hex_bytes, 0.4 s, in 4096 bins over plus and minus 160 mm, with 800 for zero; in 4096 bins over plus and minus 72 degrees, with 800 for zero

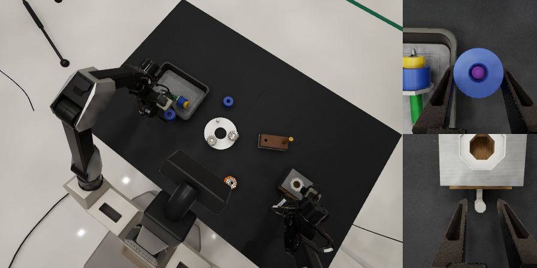R 327 780 -68, 31 85 42, 79 1 -61, 33. L -126 763 250, 53 77 -35, -56 1 -83, 43. Camera 855, 0 98 22, 100 0 0

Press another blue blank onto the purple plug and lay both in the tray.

800800800800800800A8F589403632922818688FFF
